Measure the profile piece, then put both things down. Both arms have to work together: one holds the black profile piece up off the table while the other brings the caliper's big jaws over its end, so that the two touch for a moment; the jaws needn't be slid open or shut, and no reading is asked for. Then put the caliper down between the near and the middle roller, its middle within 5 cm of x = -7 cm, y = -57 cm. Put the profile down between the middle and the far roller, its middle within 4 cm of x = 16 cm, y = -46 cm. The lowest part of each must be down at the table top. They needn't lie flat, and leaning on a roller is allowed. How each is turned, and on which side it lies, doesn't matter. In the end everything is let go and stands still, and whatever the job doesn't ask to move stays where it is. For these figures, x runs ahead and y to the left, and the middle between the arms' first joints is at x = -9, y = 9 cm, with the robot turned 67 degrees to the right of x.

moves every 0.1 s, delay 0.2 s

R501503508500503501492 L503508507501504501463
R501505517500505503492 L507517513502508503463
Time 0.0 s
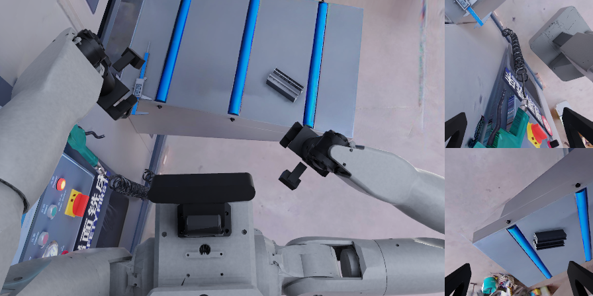C573 R556732322499595532422479559089e654704266 L440707342500600499572499431089e423605248

R501507524500506504495 L510527519503512504476e532497526
R502509527499507504500 L510531520502513505500e535498530
R501509522499506503500 L508526518502512506500e530499527
R502509522499507503500 L508527518501512505500
R501509524500508504500 L509527520502513505500
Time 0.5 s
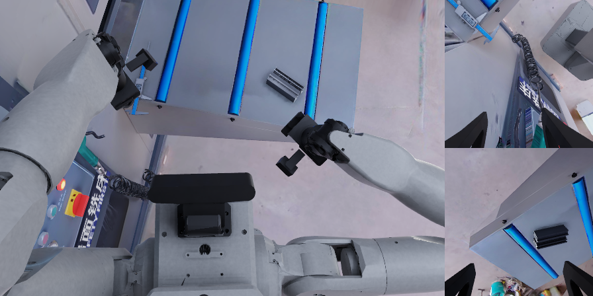C573 R556735331497595531429476566081e654702267 L443716350495600505559507420051e429605256

R502509522499507504500 L507523518502511505500
R502509523499507504500 L508526516501512505500e497507533
R501510525499508505500 L510527519501514505500e495509536
R501509521499507503500 L508523517500511503500
R501509520498507503500 L507525516499511504500
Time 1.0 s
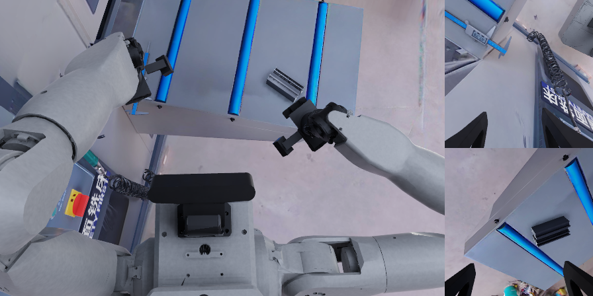C573 R557739342494595531441471575081e653698270 L447727360487598511538516409051e433607270

R501511523499509505500 L506527519501515506500
R501509518499507504500 L506519516501512505500e499509526
R502510519498507504500e496490509 L508524513498512505500e499512530
R501511523498509505500 L507526518499514505500
R501507518499506503500 L505518515500510503500
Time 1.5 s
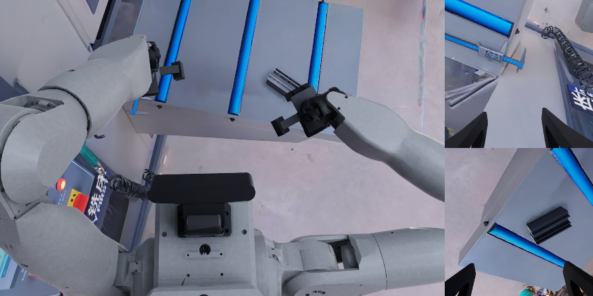C573 R557743352491595531454469583081e651695275 L451738369482597516515519403051e433611285

R501505519500507503500 L505521511498511505500
R500510521498509505500 L506522516498515507500e504514528
R501514526498511506500 L506527521498519508500e504518533
R502515526498511506500 L507532518496518506500
R501514523497511506500 L506528517496518506500
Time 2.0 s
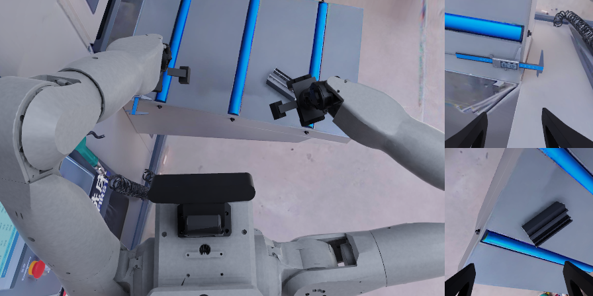C573 R558747362488595530470468590081e649691279 L453746379477595521489519402051e435617297

R501514522497512506500 L504524518497518508500
R501513523497512506500 L505523517496518508500e502519526
R500514521497511506500e492488514 L504523515495518507500e495521527
R501514520497511506500e492486513 L503523514494517505500
R501510519497511505500 L500521513494517505500
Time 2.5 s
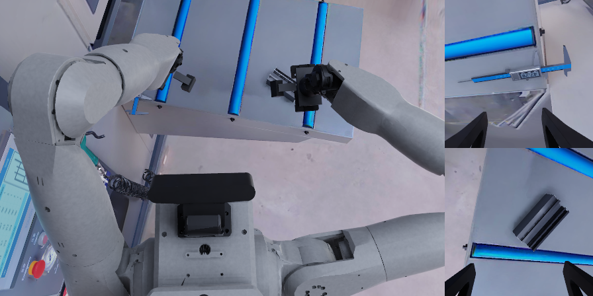C573 R558754373484595528494470595081e647690286 L455758389473593524455510411051e439626310

R499503521499511506500 L500519513494518506500e499517519
R500510519498512506500 L502518512494518506500e495518519
R501517513495512506500e492489512 L501518510493517505500
R501515513496511506500e491484512 L499517510493517505500
R500506516498510505500 L498514510493518505500
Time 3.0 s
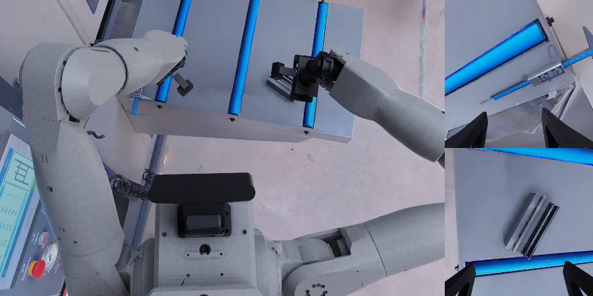C573 R558759382479594527517476596081e644687291 L456767396472593524429496430051e437634320

R496497520500510506500 L499513509492518505500e493514513
R499506514497512506500e493493510 L499512507492518504500e488514513
R502516508495512505500e492491510 L496512507492517502500
R500511509496511505500 L497511505492517502500
R496501513498510506500 L495508506492517503500
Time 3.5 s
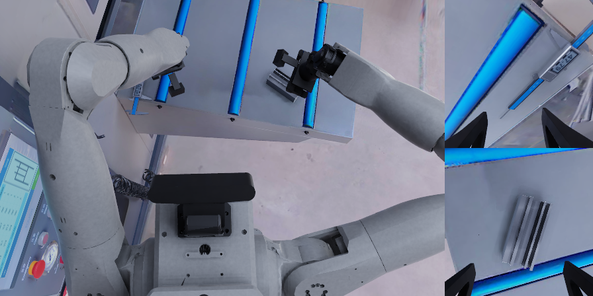C573 R559765388476594525539486591081e641684295 L455773401471593521411482459051e436640326

R499504511497511505500e493492508 L496508504491517502500
R501512506495511505500e492488508 L495507504491517501500e489509507
R500508505496511505500 L494506503491517500500e486509506
R496498510499510506500 L493505502492516500500
R499500507499506503500e493486505 L496503501495509500500
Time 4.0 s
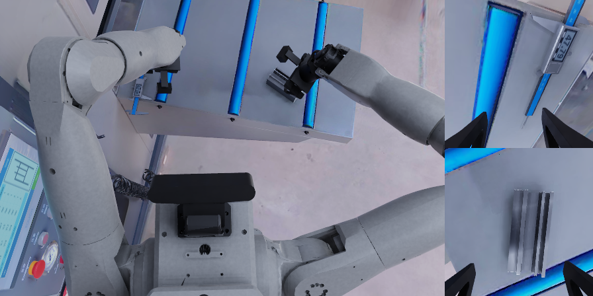C573 R560770391472593522557497582081e638681299 L453776404474595516403475492051e434644329

R501507502e489478506 L497502500495509500500
R501506502 L497503500493513499500
R492491509504499501500 L495502500494511499500
R496495507e489480505 L494502499494509498500e496502501
R500502503e486476506 L495502498493512498500e497501500
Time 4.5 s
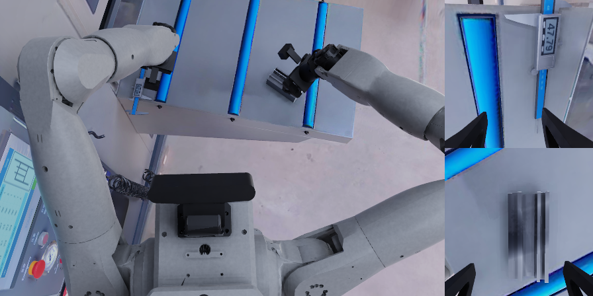C573 R559771392471593522563501578081e635676301 L450777404476597511405475517051e428647330

R500500503 L497499500495511500500
R493491507 L498500500498504500500
R497494505 Le503499500
R499499502 L500501499e505499500
L503500499
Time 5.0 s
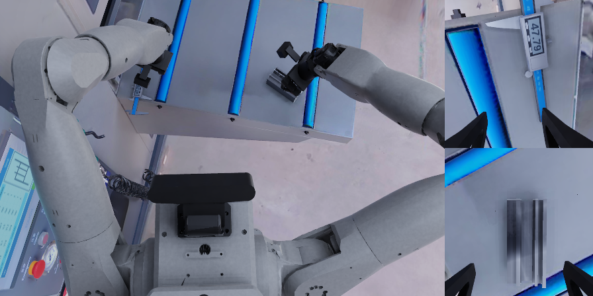C573 R559771393470593524563500578081e632670303 L448777404480598506408479532051e426648331

R499499502
R499499502
R498498502e497496502
R498499502e497496502
R499498502
R497497503
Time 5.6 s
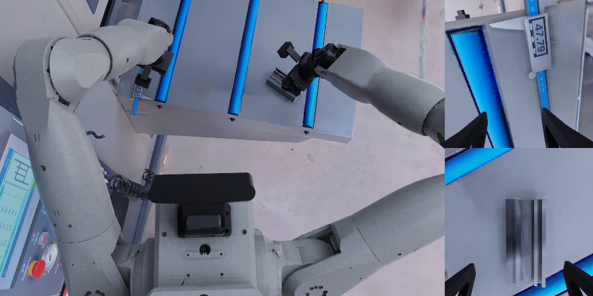C573 R559772393470593523563501577081e632670303 L449778404480598506408480532051e426648331

R498497503
R498498502
R498498503
R498501505 L491504498
R498505506 L483507496500499499500
R498510507 L477510496499496497500
R498515506e488494514 L474513494497492495500e496501500
R498518505e486494515 L477515495497491495500e502503502
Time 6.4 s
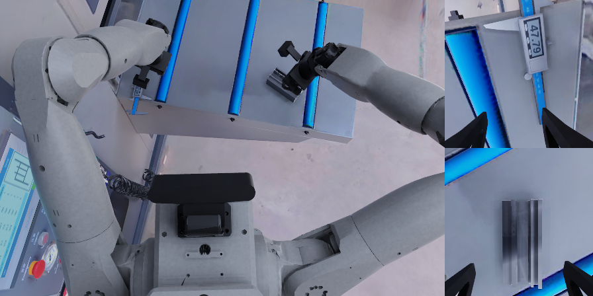C573 R559772394470592524563500578081e631670304 L446779404481598506407480531051e426648331

R498518505 L482515496497492497500
R495517505 L495515498497493495500
R498521502 L494516498497493495500
R499521500e490499513 L492516498498494496500e504509507
R499519500e488496513 L493515498498495497500e509507506
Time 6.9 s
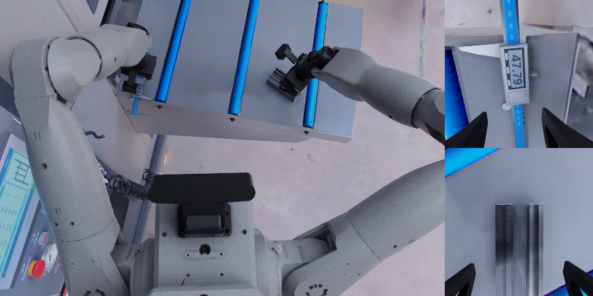C573 R559780396470592525563500578081e627669309 L437785401488599499402489519051e423650332

R498513502 L496512500
R495507505 L504510501
R497507503 L504508500
R498508501e489494508 L501506500e509503503
R498505501500500500460e490493507 L501504500500500500460e509501502
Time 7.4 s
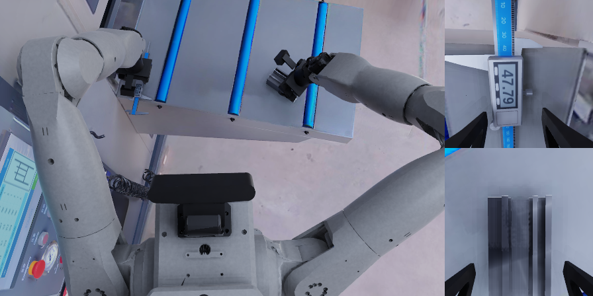C573 R559787396470592524563500578081e623669313 L434791400491600496401492513051e424653334

R498501502500499499460 L502502501500500501460
R495496505501499501460 L500501500500500500462
R498498503501500501460 L500501500500500500473
R498499502501500501460 L500501500500500500473
R498499502501500500460 L500501500500500500473
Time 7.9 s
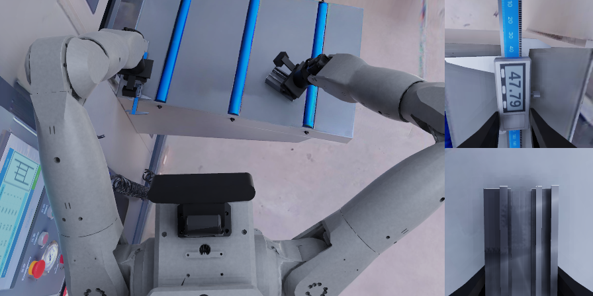C573 R559789396471593523563501578052e621668315 L435792400491600496401492513028e427653335

R497494502 L503489500
R496490502 L507477500
R493485502497497504490 L514467502
R490484502493494507490e489489504 L519462505
R491486503493494507490e486489507 L522466506
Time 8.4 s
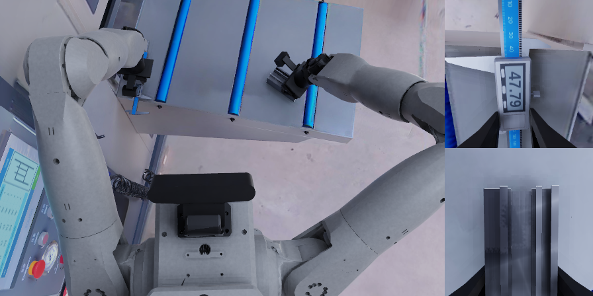C573 R559788395470593521563502578052e621667314 L435789399492599494401492512028e427651333

R492486507495495505490 L524470504506503499490
R487486504495495507490 L525472503510505499490
R487488503494494507490 L526471502511505499490
R488491502494495507490e487497510 L528471503510505500490
R488493501494495507490e485496512 L531474504510505500490e503483484
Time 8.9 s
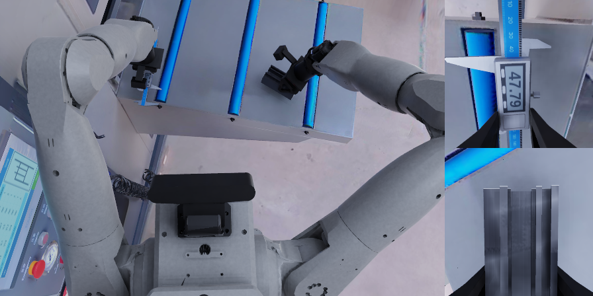C573 R555782394458590505554521581052e617664316 L447775402494600504401493515028e432642327

R485492499494495506490 L531475504510505499490e499485486
R484492500494495507490 L532476503510504498490
R484493500494495507490 L529477503510504499490
R485494500494495507490 L528478504510504501490e500490490
R485495499494496507490e485499513 L533479503510504501490e499493492
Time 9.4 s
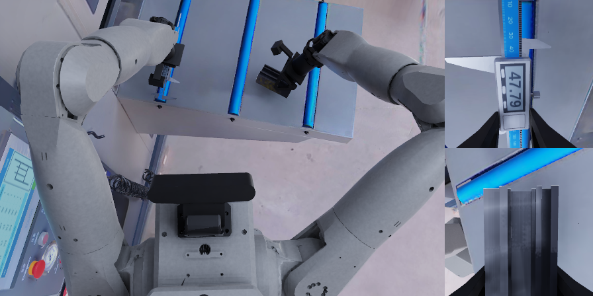C573 R549777392448585490544537582052e612663320 L463764403496598520403491522028e436634320

R484494500495496507490e483498513 L537480502509504498490
R483493500495495507490 L531480504509504499490
R481492500495495508490 L529481505510504501490
R483494499494496508490 L533481505511504501490e503497497
R485496498494496508490e485504513 L538482502510505500490e500499499
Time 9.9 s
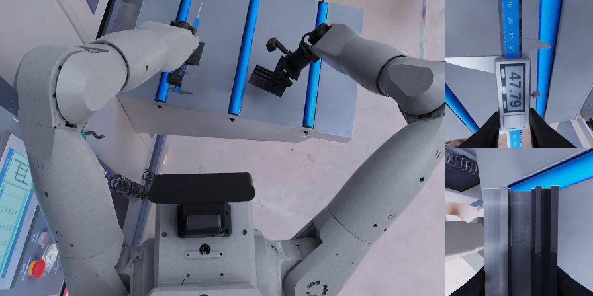C573 R543774391440576476532551580052e607664325 L478755405497594535404487526028e438631317

R484495499494495509490e482503514 L536484503510505499490
R481493499494494508490 L528487504511503501490
R481492501495495508490 L527486504511503502490e505502502
R489496500497498505490 L523490501507503501490e495504505
R492498500497498505490e487501508 L520493501505503499490
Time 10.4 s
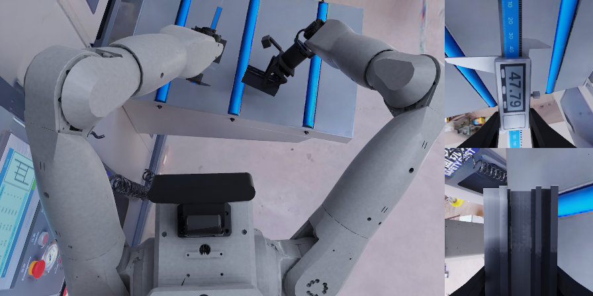C573 R536770389433564463519563575052e601667330 L494748407498585552407480529028e442630316

R491496499496498506490e484500510 L509495505506501501490
R489496501497497505490 L511494504506501501490e497505506
R486495501498497505490 L514494502505502501490e494507508
R491497501498498504490 L515495501504503499490
R495499501498499504490 L506497503503501500490
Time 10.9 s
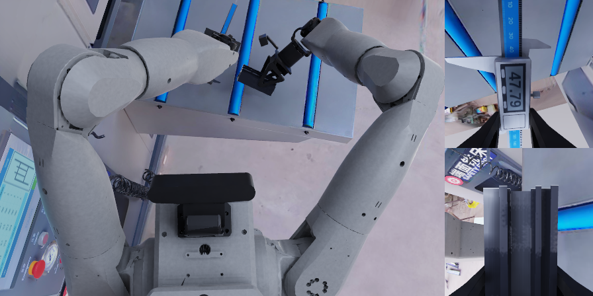C573 R533769388430556456511569571053e597668334 L504745407499580560408475532028e443631317

R495498500498499504490e489499506 L502497504
R494498500499499504490e487497506 L506496502502500500490e492507507
R493499500499498502490 L508496502e490508509
R490495501499498503490 L509497502502501498490
R493496502499499503490 L504497503
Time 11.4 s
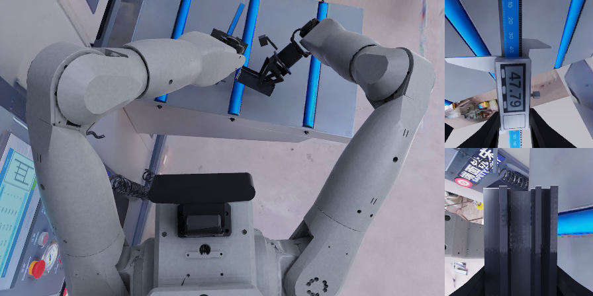C573 R532769388428551453507573568053e594669336 L508744407500578563409474533028e442633319

R496498502 L500496504
R496499501 L500496502
R496500500 L500496503
R496499501 L501496502
R497499501 L501496502
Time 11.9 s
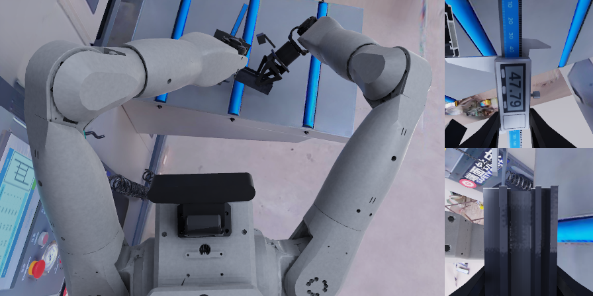C573 R531767388428549452505574568053e593669336 L509744407501578563409475533028e441635321

L501496502e496502502
R498499500 L500496503
R498499500 L501497503
L499498503
L499497502
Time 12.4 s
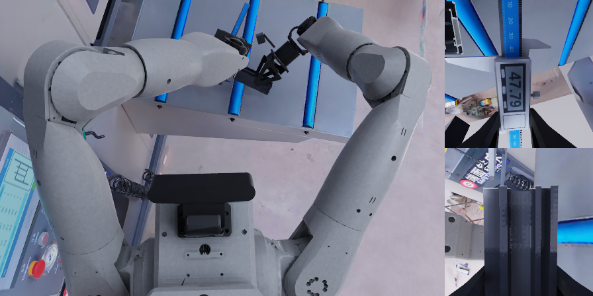C573 R530767388427549452504574568053e593669336 L510744407501577564409474533028e440635321

L499497502
L499497503
L499497503
L499497502
L499497502
L501496504
L503496506
L508498504
L512499500
L510501498
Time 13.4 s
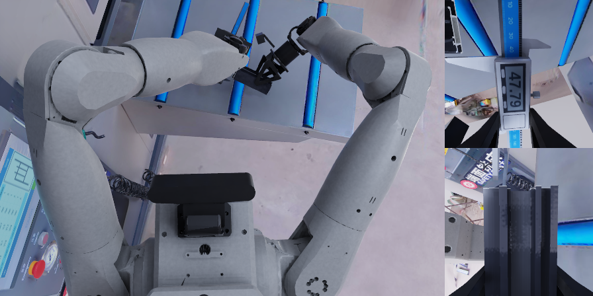C573 R530767388427548451504574568053e593669336 L510743408501577564409474532028e440635322

L510500498e500506506
L508499500e498506506
L508499500
L504499501
L504496504
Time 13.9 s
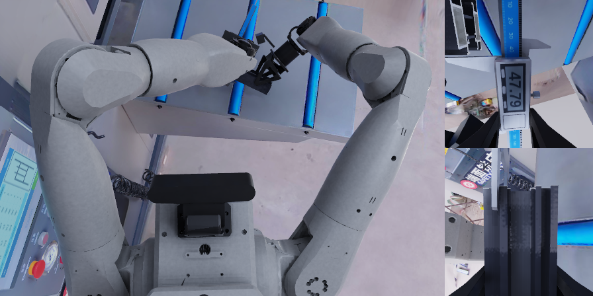C573 R530767388427548451504574568053e593669336 L515745407501577563409475533028e442637323

L505494506
L505493505
L504494505
L503495504e497503503
L502496503e496503503
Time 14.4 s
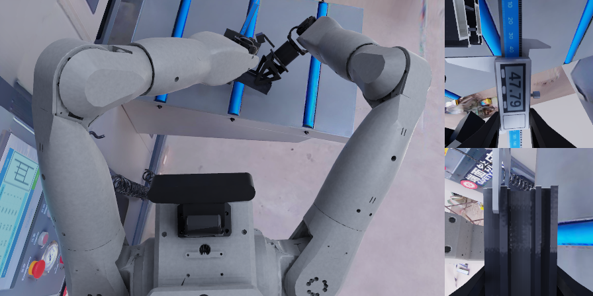C573 R530767388427548451504574568053e593669336 L516744408501577563409475532028e443638324

L503496503
L500496504
L499495504
L499495503
L499495503
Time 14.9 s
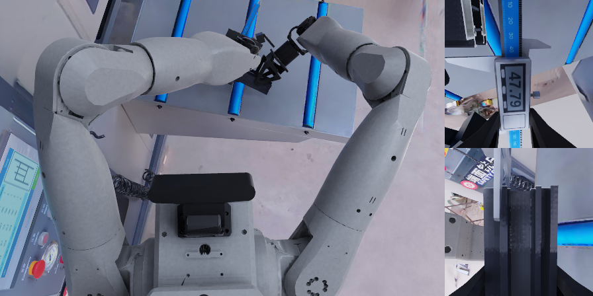C573 R530767388427548452504574568053e593669336 L517744408501578563409474533028e443639325

L499495503
L500495503
L500495504
L500496503
L500496503
L500496503
L500495504
L501494505
R501501500 L498498501
R502501499 L495502497
R512504496 L491501498
R521506493e505498496 L487498501
R531507490502500499490e510495492 L496506501495499498490
R536508489504500497490 L505517500489497495490
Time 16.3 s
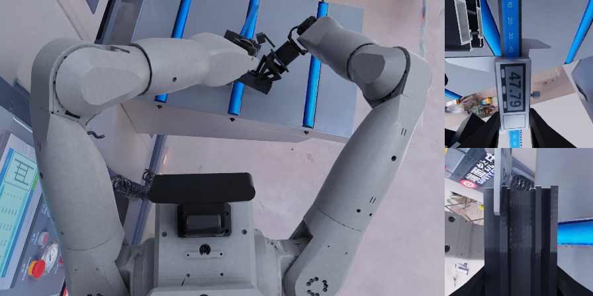C573 R531767388427548451503573568053e593669336 L516745407502577564409475533028e441639325

R525501494504500498490 L508518500490497495490
R525497498505501499490 L513524496488497495490
R531499498506500498490 L517525493486497494490
R527499498505500498490 L517518496489497494490e513510508
R531499499504500497490 L519521494489497495490e518510507
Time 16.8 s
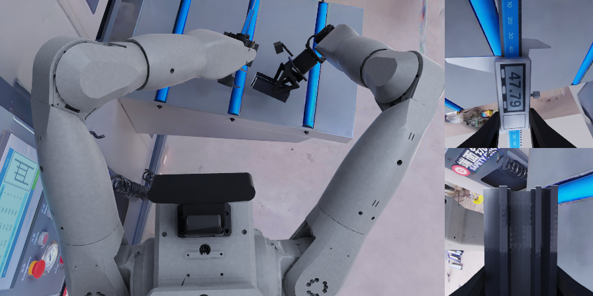C573 R546772384430554454506569572053e599667332 L517752407504586551406486531028e440644329

R533499499505500497490 L524524490487497496490
R526497501504500498490 L522518493490498496490
R526495504505500498490 L522523491488498495490
R530496504506499497490 L523527488486497496490e520518510
R525495504505500497490 L520521493489497496490e521513506
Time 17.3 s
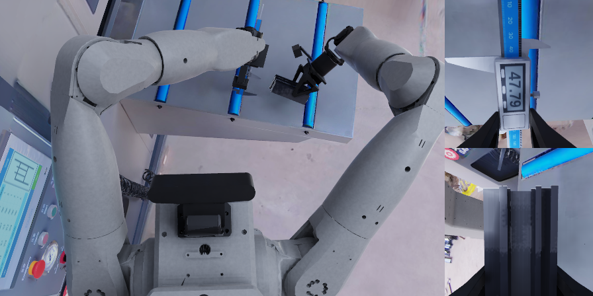C573 R561773382433560457508564576053e604665328 L527761404511593534404501527028e445651334

R525494507505500497490e513499489 L524523490489498497490
R527496507505500497490e514501490 L526525487485497496490
R522496507505500498490 L521520492488497495490
R523496508505500497490 L517527491488497497490e518521508
R523495509506500497490 L519529489485496497490e524524507
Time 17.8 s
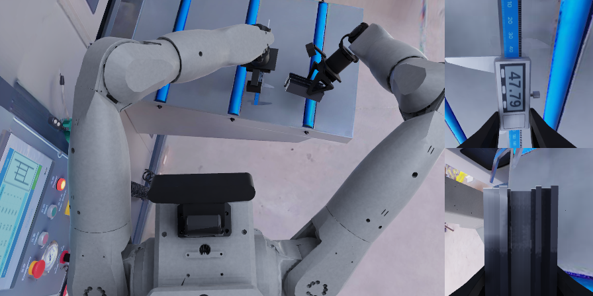C573 R573772384437567460510558581053e608665324 L537771401517598514403514519028e453660339

R517495509505500498490 L519520493489497497490
R514494509505500498490 L517522492493499497490
R514496509505499497490 L513525491494500498490
R512496509505499497490 L511523494496500500490
R510496508504500497490 L511517494
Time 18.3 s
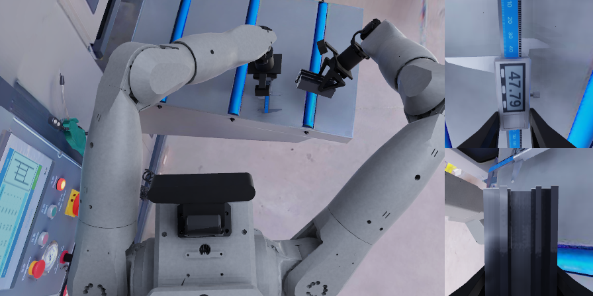C573 R581772387440572465511551585053e610664323 L543783398522598498403522510028e460668342

R505497506503500498490 L510510494
R503497504 L506507496
R502497503505500498490 L503503498500500499525
R502498503508499497490 L501501499500500500525
R500496503509498497490 L501499499500501500523
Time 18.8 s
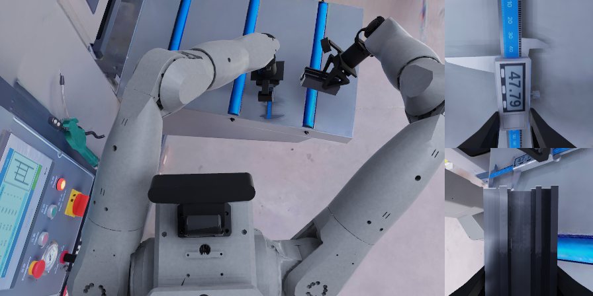C573 R585771390443576468513547588053e610663322 L546790396521598495403522510029e471670340

R499496501508498497490 L501499499499501500505
R493496502507499497490 L496490496
R487494503506499498490e501491493 L491481492
R476494505506499498490e498492496 L481473489503500502500e472474496
R468494506506499499490 L476470489506501503500e468469494
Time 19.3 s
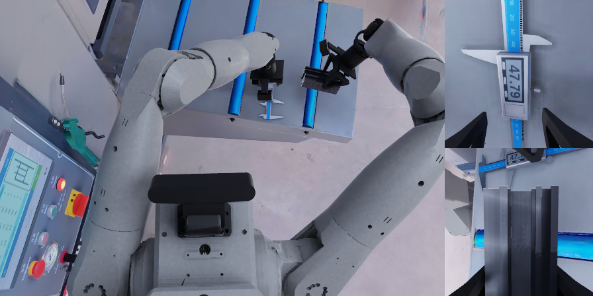C573 R584772391448582477513534593053e610659319 L544788396521598496403521511051e470668339

R475496503504499499490 L479477490505500502500
R473497503503499498490 L476480491505500504500
R468496505504500498490 L477481488505501505500e482476489
R461495506504499499490 L475481482505502505500e478475489
R473495503 L485485489503501502500
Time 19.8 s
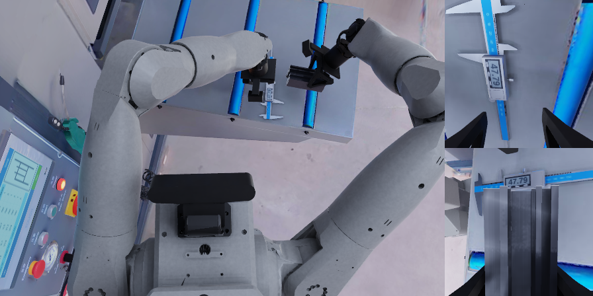C573 R572771392451586483512527596053e607655319 L535777392515599504402515513051e460655335

R475497503503499499490 L483485492503501502500
R472499504504501498490 L480485490504501503500
R464498504504500498490 L476485482504501504500e480480488
R470496501e491497504 L484487489503501503500e480489494
R472497503502499499490e492498504 L483487492503500502500
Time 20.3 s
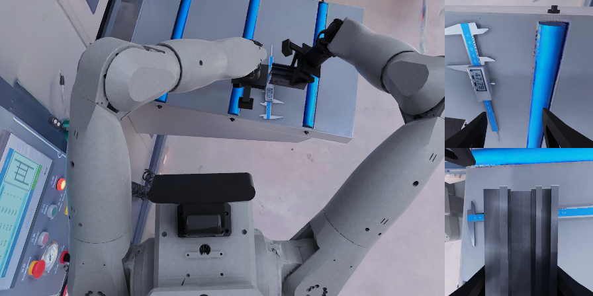C573 R557771394453588487512521597053e601652321 L526770385510599511402508517051e454646330

R472500504503500499490 L481488488503501503500
R467502504503500499490 L477485483504502504500
R473500501 L485488489503501502500e484489492
R472501500502499499490 L485487491503500502500e481491493
R471503503503500498490 L481489488502500503500
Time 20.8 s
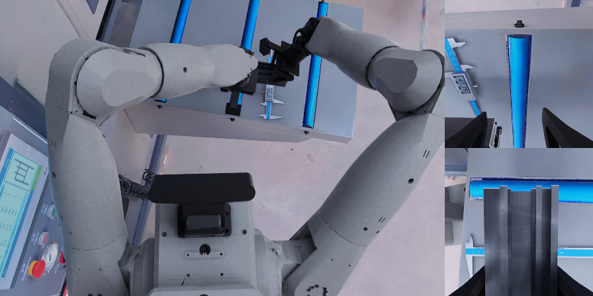C573 R542770395455589490510516598053e595650323 L517763380504598518402501518051e447638324

R464504503503500498490 L476488484503501504500
R471502501 L484489490503501503500
R473503500501499499490 L485488491503501502500
R473505502502500499490 L482487489503501503500e482490489
R466507504503500499490 L476486484504501504500e480488485
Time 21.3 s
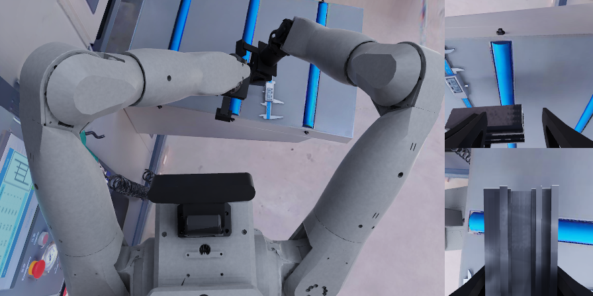C573 R527770396457590493509512599053e586649327 L510757376500597524402496519051e440632318

R472503501e477497508 L484489490503500502500
R473504501502499499490e475496507 L486488490503501503500
R473508503503500497490 L483488487503502504500
R468507503504500498490 L480487486504501505500
R466509502503499499490 L481485487502500503500
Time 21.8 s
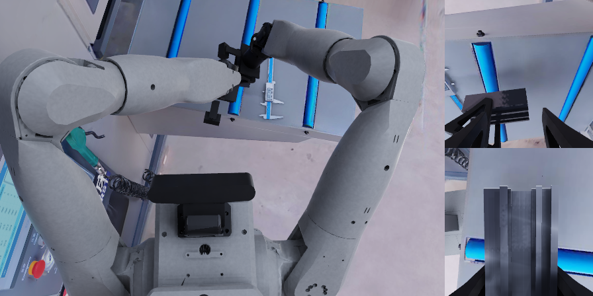C573 R514773396458591496509508599053e577649331 L501751371495595530403489520051e434627312

R469511502503499498490 L482484489
R473513503503499498490e470503509 L486488491
R474513503503499498490e469502508 L489493493
R473516503503499498490 L495498496
R473520503 L497501496
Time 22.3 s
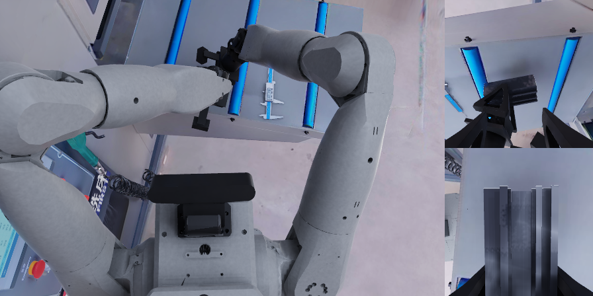C573 R499778397461592501508502600053e566651335 L494744367493594533403485520051e429622304

R481523501 L498502497
R490522501e481512509 L499502497
R497515502e484506505 L499502497
R499510503 L500501498
R495502503501500501529
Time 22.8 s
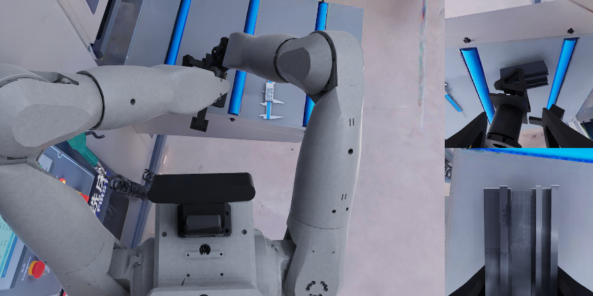C573 R490788397462593502507501600053e556655339 L493744366492594533403485520051e428622303

R498499503501500501529
R501498504501501500527
R501499502501501500508
R501499502
hold
